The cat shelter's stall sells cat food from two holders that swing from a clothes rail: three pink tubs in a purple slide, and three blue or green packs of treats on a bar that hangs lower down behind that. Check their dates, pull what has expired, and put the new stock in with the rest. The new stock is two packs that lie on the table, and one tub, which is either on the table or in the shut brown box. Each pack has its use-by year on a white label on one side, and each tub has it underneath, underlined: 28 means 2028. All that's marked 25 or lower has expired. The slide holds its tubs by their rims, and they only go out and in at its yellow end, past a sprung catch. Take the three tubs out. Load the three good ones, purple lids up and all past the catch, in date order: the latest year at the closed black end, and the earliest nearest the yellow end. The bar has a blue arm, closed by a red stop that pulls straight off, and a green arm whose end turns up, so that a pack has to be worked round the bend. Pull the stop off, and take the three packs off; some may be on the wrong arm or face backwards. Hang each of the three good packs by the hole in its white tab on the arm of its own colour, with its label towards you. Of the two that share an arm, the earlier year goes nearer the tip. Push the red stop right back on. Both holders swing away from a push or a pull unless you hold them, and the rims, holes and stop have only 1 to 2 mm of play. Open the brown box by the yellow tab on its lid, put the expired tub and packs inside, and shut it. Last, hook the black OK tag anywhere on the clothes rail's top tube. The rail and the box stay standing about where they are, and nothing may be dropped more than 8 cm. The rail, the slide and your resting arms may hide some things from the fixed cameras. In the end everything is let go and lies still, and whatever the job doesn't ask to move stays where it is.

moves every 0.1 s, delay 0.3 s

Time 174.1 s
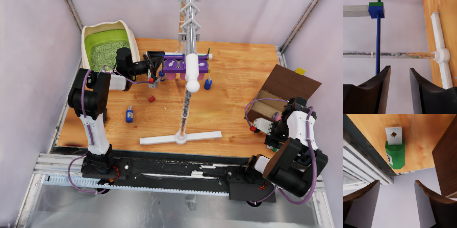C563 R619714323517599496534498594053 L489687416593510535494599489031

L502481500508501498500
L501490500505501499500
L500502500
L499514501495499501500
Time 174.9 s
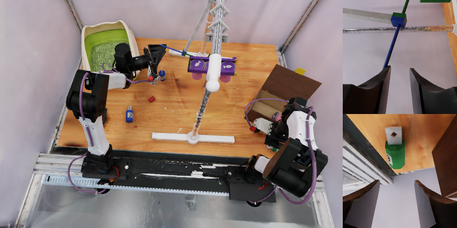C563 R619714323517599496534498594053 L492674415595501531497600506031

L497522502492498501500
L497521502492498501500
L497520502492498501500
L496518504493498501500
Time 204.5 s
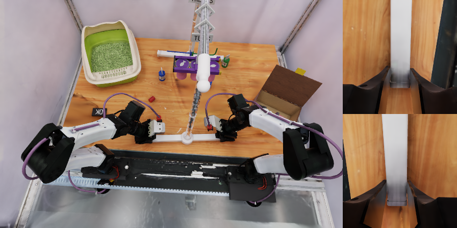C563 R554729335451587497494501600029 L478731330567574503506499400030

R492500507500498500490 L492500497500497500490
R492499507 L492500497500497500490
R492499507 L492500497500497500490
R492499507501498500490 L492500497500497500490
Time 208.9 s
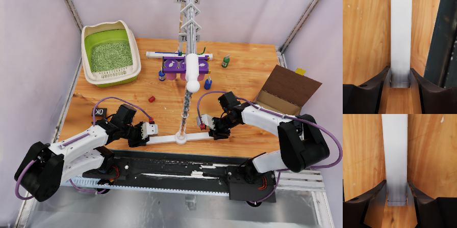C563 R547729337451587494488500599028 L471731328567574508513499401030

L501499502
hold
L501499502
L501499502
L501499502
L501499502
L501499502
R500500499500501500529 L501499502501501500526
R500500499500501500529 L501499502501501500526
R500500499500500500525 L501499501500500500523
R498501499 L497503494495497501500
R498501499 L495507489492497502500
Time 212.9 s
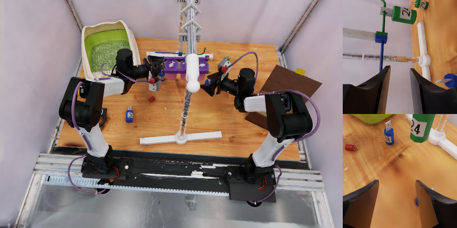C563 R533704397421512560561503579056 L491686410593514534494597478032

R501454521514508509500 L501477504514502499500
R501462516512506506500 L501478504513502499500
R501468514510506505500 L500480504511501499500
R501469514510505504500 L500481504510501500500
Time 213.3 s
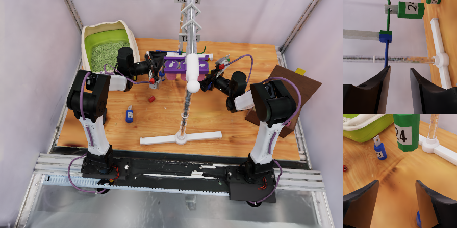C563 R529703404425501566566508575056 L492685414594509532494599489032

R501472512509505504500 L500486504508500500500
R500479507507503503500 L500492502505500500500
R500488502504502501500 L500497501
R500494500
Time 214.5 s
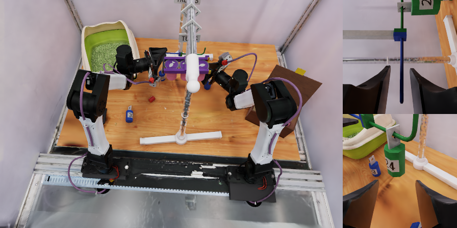C563 R530694408429491570570504571056 L492679415595505532495600500032

R500503499
R500503499
R500503499
R500502499
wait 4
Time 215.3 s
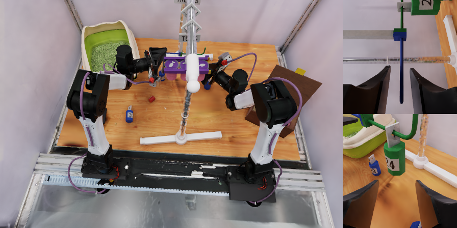C563 R530695408429492570570504571056 L492679415595505532495600500032

L502502502
L505502503499498500500
L513502505
L521501506
L526499506
L527499505499500499500
L520499504
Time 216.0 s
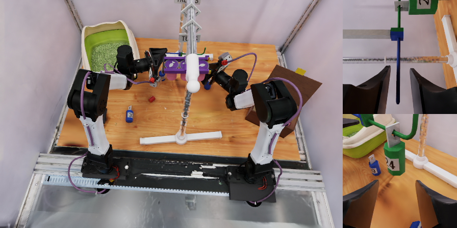C563 R530695408429492570570504571056 L494680416594506533494600499032

L514498504499500499500
L508498502
L506497501
L505497500
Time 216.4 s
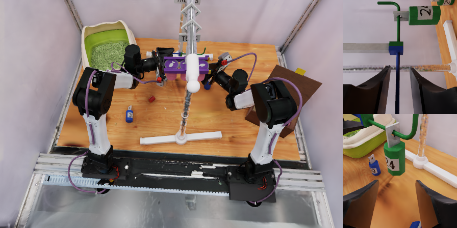C563 R530695408429492570570504571056 L500681417595506532494600499032

L505497500
L505497500
L505497500
L504498500
L503499500
hold
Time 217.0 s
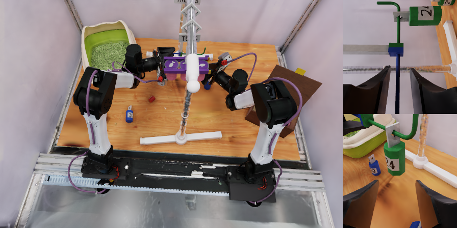C563 R530695408429492570570504571056 L501680417595506532494600498032

hold
hold
hold
hold
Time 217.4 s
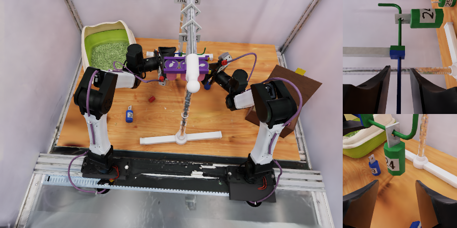C563 R530695408429492570570504571056 L502680417595506532495600498032

L500499500501500500468
L500499500501500500468
L500499499501500500481
L499503499
hold
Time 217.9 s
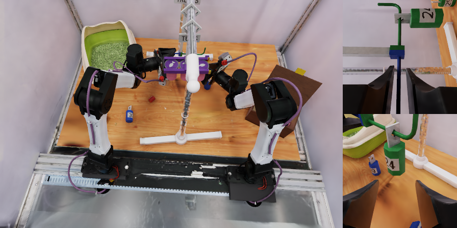C563 R530695408429492570570504571056 L502680417595505532495600498012

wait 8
R498501503
R495502506499500501500
R488501512
R481500518
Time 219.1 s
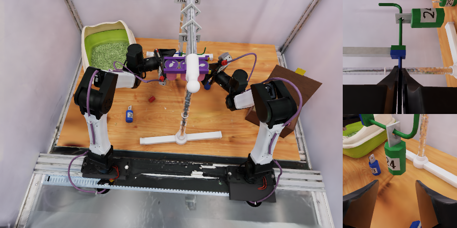C563 R530695408429493570570504571056 L502680417595505532495600498005

R477499522
R477503524
R483507520497501500500
R488508517497501500500
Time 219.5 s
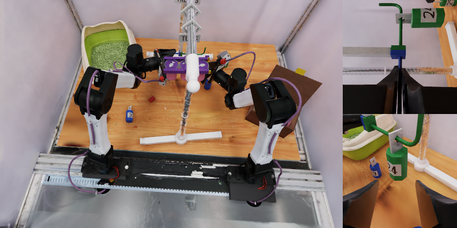C563 R526692410428490568569502573056 L502680417595505532495600499005

R493509513497502500500
R495509511497502500500
R496510509497501500500
R496509509
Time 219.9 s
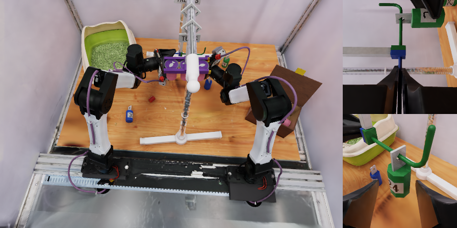C563 R522691413427490568568503573056 L502680417595505532495600499005

R496509509
R496508508
R496508507
R497506503
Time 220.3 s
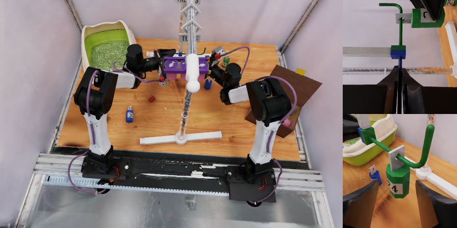C563 R522692414428490568568503573056 L502680417595505532495600499005

R498502502
R500499501
hold
hold
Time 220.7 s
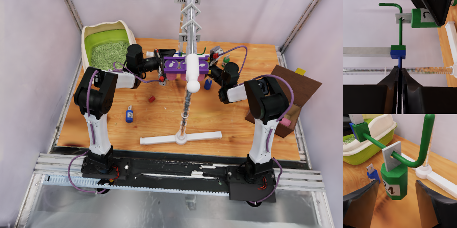C563 R521694415428492569569504573056 L502680417595505532495600499005

hold
R501499500500501500460
R500499500500500500460
R500499500500500500471
R500499499500500500485
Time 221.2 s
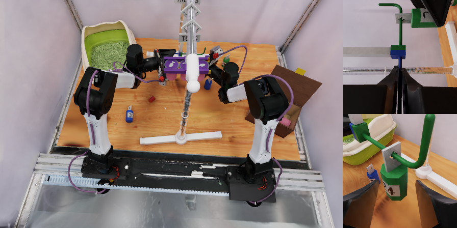C563 R521694416428492569569504572046 L502680417595505532495600499005

R500499499500500500485
R500499499500500500485
R502500499
R503500499
R508502499500500499490
R513504498499500497490
R517506498499500494490
R518509497498499491490
R521508497499500489490
R522507497499500488490
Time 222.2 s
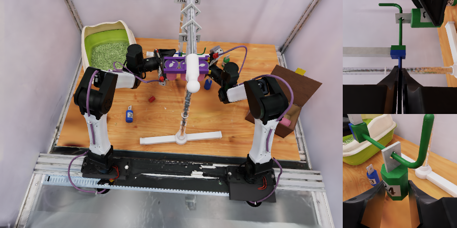C563 R521694416428492569569504573032 L502680417595505532495600499005

R520503498499501490490
R518500498500501492490
R514500497500501494490
R511500497501501496490
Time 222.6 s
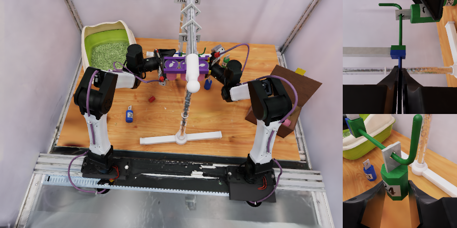C563 R525694416427498568568499573032 L502680417595505532495600499005

R509500497501501497490
R509500497501501497490
R509500497
R509500497
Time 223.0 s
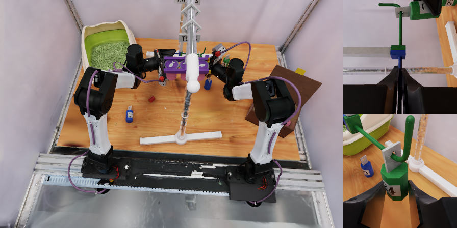C563 R527694416427500569569497573032 L502680417595505532495600499005

R508500497
R505500497
R501500498
R498500498
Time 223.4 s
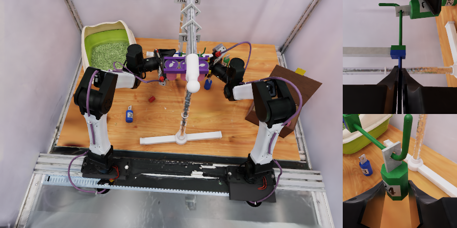C563 R529694416428501569569496572032 L502680417595505532495600499005

R498500498
R499500499
R499500499
hold
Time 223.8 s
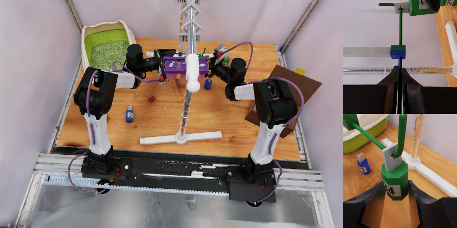C563 R529694416428501570570495572032 L502680417595505532495600499005

R500504499499499498490
R502507499498499495490
R505509498498499490490
R508512498497499487490
R511512499496499483490
R513512499496499481490
R514511500496499479490
R514510501496500479490
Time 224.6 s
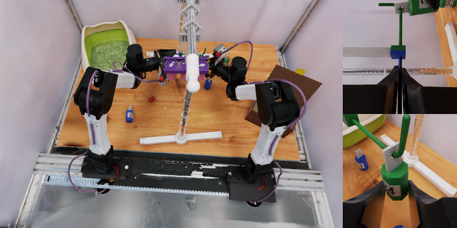C563 R531694415429507570569487572032 L502680416595505531495600499005

R514508501496500479490 L499500502
R514506502496501480490 L499500502
R513504502496501482490 L499500502
R512501503497501484490 L498500502
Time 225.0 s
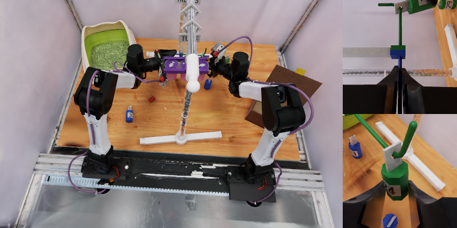C563 R534693414430519569565475572031 L503680416595505530495600498005

R508498504498501488490 L498500502
R505494505499501492490 L499500502
R503495505500501495490 L499500502
R502496504500501497490 L499500502
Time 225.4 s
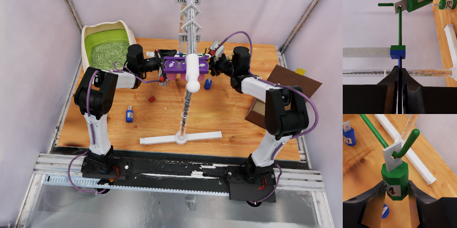C563 R537692414433530569560466573031 L503680416595505530495600498005

R502496504 L499500502
R501496504
R501497504 L499500502
R501497504 L499500502
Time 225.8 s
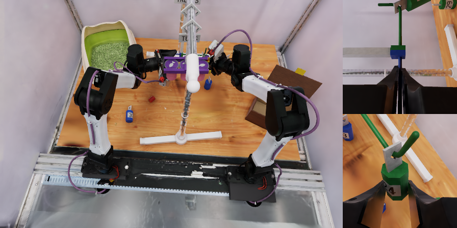C563 R537692414434532568558464573031 L503680416595505530495600498005

R500497504
R500497504
R500497503
R500498503
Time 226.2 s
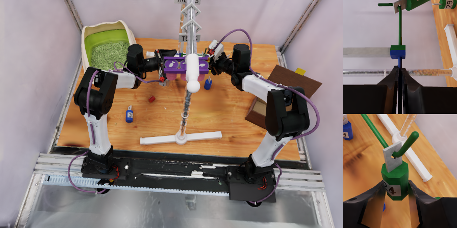C563 R538691415435533568558464573031 L503680416595505531495600499005

R499499502
R499499502
hold
hold
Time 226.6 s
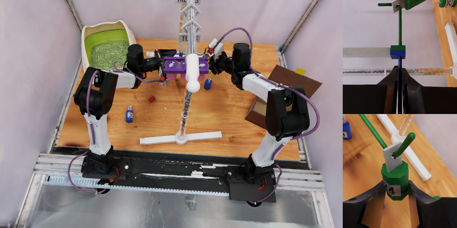C563 R538691415436533569559464572031 L503680417595505532495600499005

R501502501500500498490
R503504500499500496490
R506504499499501491490
R508504498499501488490
R511504497499501485490
R515504496499502483490
R517502495498503480490 L501500498
R518501494498503479490 L501500498
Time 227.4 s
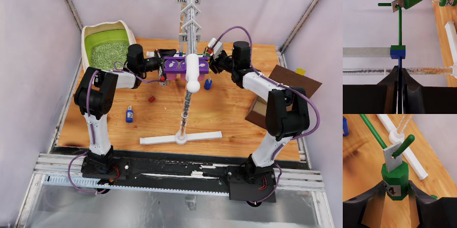C563 R539690416438537569555459573031 L502680417594506532495600499005

R518499494498503478490
R518497494498503478490
R517494494498503478490
R516492495499503479490
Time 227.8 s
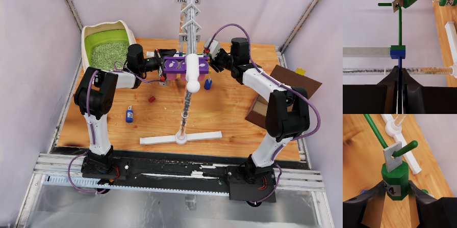C563 R541689416444547569548450572031 L502680417595506532495600499005

R514491496500502481490
R512491497500502483490
R510489497500502487490
R508488497500502490490
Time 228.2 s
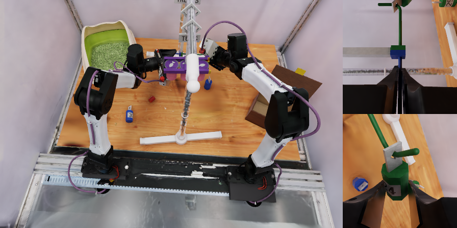C563 R543686415454556568538443573031 L503680417595505532495600498005

R507486498500502493490
R506483498500501496490
R505481498
R505480498
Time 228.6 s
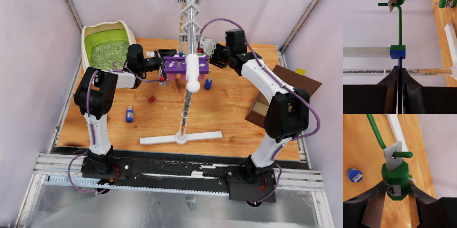C563 R544683415460561569532439573031 L503680417595505531495600498005

R503479498
R503477498
R502479499500501500490
R501483499500501501490
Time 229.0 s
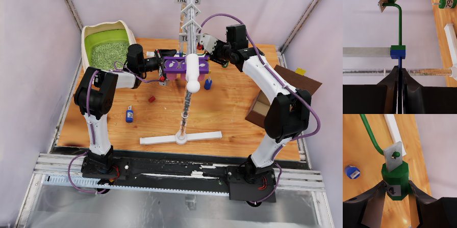C563 R545677415461561569531439573031 L503680417595505531495600498005

R504493497498504504490
R506499495497507506490
R519509484492517514490
R532515473488527521490
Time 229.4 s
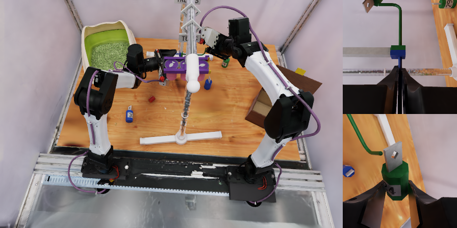C563 R545670416462560570532437571031 L503680417595505531495600498005

R547524460484535527490
R552524456483540530490
R552524456483541531490
R550527457483541531490
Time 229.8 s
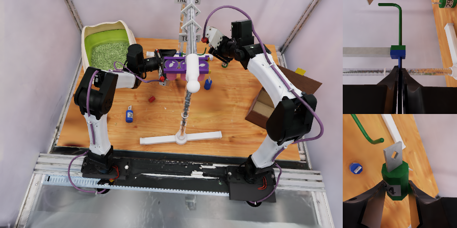C563 R550674411466562570547447570031 L503680417595505531495600498005

R549531455482540531490
R548535452480540531490
R546535451480539531490
R543536449479538532490
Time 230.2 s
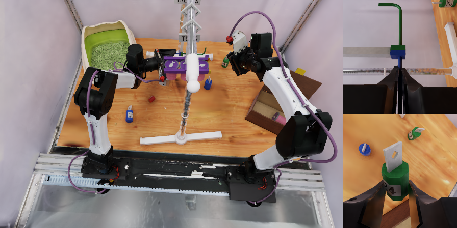C563 R570680396480566572586476546031 L502680417595505532495600498005

R541536449480537532490
R541536450481536532490
R538537457484533529490
R536537464488529526490
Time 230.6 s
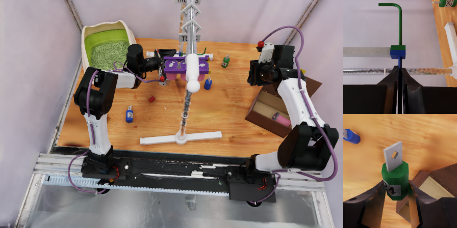C563 R588688383492573567600504508031 L502680417595505532495600498005

R523544477493520518490
R511551487496511512490
R499555495498504508490
R494554501500501506490
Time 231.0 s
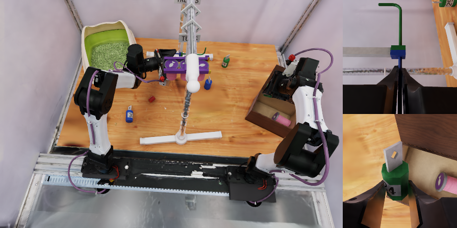C563 R605696372499579561593523472031 L502680417595505532495600498005

R494547502501500505490
R493542501501500505490
R493535499500500505490
R491531495498500506490
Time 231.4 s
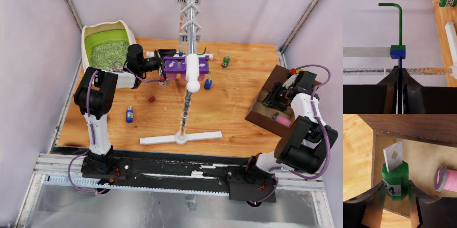C563 R605711370498582557591525467031 L502680417595505532495600498005

R491522495499500505490
R491515496499500505490
R491512496500500505490
R491511495499500505490
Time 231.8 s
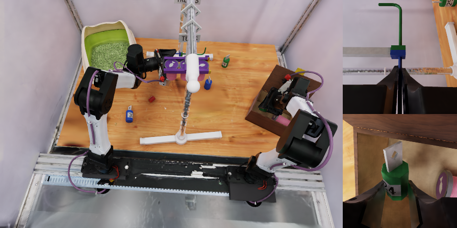C563 R605718370497583556591526467031 L502680417595505532495600498005

R491511495499500505490
R490511494498499506490
R491510494498499505490
R494507496499500504490
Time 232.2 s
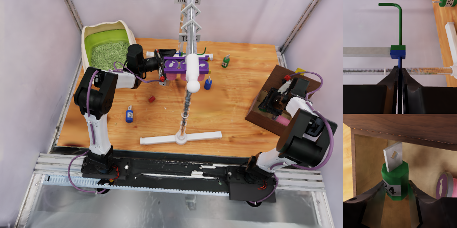C563 R605718370497582557591526467031 L502680417595505532495600498005

R497503498
hold
R501498501
hold
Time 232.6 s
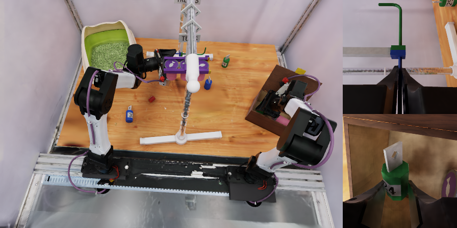C563 R603721368493583556590530467031 L502680417595505532495600498005

hold
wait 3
R501499500500500499518
R501499500500500499518
R501499501500500499516
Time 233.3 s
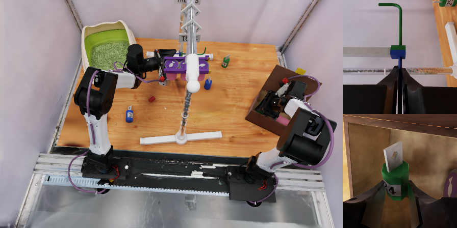C563 R603721369493583556589530467031 L502680417595505532495600498005

hold
hold
hold
hold
